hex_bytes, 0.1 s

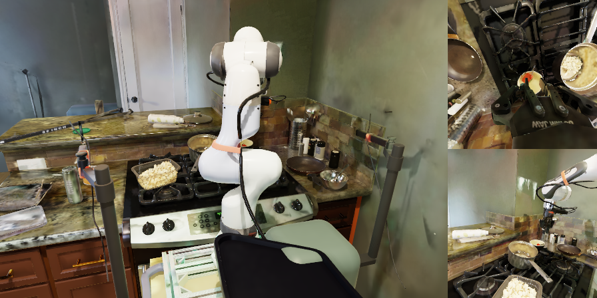R 117 435 1390, -9 100 0, -100 -9 -1, 34. Camera 653, 0 37 93, 100 0 0

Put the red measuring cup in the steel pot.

7F38228077F88057ED9DE
